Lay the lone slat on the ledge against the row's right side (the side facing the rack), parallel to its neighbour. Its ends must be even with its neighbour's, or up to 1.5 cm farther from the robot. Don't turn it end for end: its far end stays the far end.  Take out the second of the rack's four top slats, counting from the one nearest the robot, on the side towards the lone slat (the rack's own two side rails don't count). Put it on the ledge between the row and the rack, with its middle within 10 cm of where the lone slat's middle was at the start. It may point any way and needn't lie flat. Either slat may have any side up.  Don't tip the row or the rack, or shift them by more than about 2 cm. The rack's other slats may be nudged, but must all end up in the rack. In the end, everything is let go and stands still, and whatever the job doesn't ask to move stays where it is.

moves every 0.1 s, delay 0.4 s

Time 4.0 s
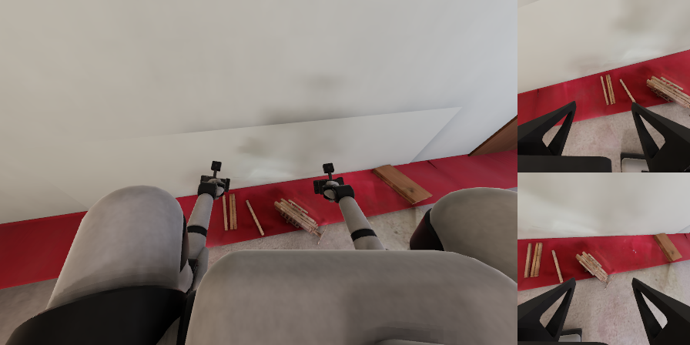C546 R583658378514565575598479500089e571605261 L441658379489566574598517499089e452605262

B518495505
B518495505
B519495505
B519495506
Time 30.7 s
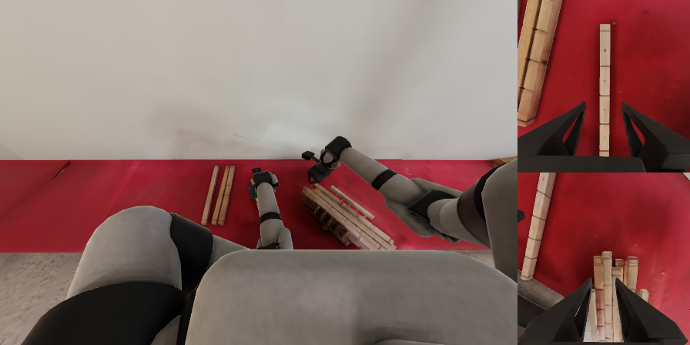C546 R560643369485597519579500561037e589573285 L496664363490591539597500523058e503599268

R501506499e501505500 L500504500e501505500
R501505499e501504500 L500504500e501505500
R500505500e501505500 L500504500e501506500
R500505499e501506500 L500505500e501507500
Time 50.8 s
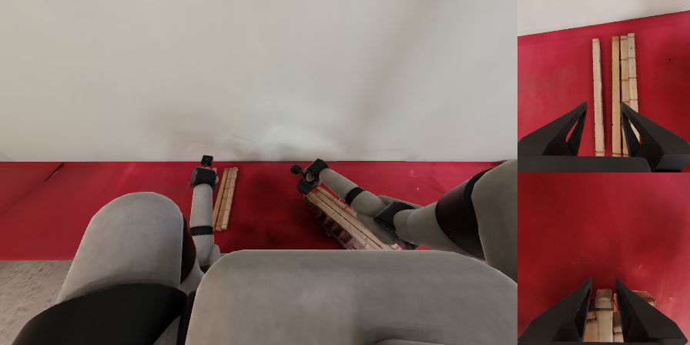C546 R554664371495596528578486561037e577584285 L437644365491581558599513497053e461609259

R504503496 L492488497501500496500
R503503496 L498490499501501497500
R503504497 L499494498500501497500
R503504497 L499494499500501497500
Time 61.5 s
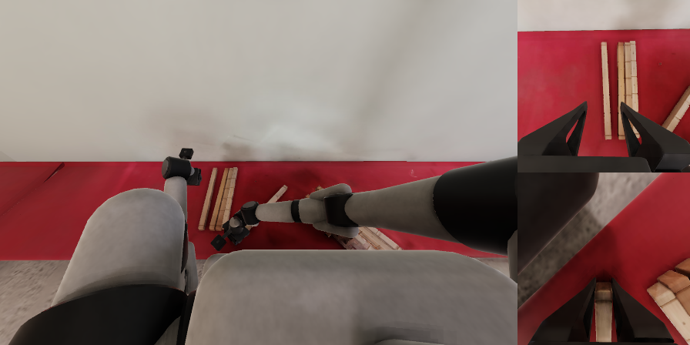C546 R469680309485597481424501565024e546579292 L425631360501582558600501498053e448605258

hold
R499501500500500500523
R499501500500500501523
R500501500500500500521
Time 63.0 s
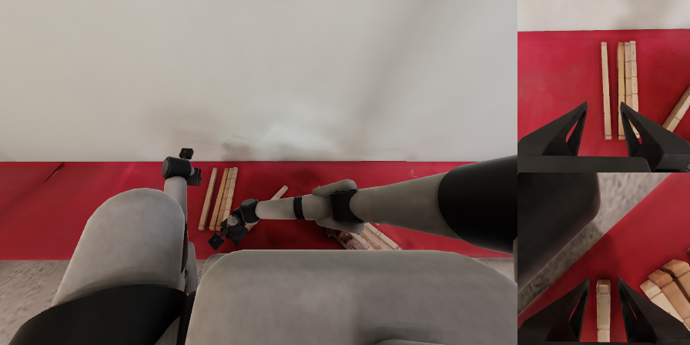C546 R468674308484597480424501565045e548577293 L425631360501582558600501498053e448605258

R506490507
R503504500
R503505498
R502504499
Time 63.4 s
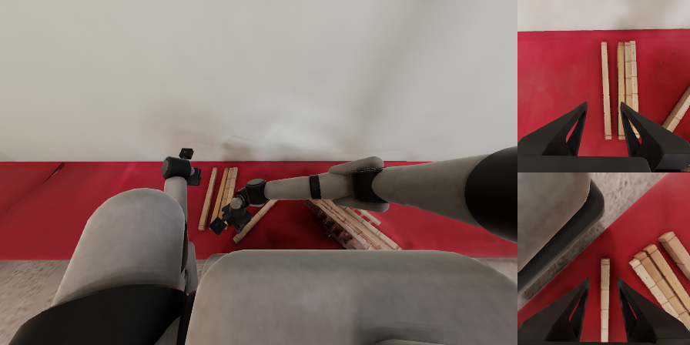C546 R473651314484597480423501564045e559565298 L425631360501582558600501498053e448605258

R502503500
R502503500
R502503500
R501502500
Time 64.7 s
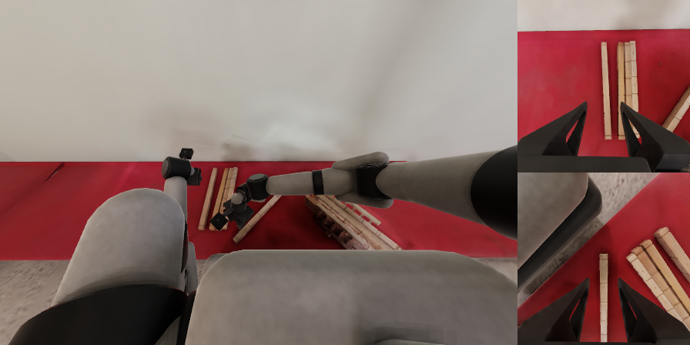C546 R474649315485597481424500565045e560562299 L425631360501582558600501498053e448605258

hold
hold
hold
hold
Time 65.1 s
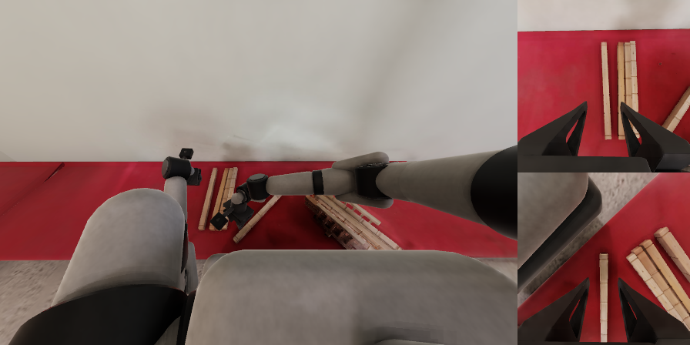C546 R474649315485597481424501565045e560562299 L425631360501582558600501498053e448605258

done
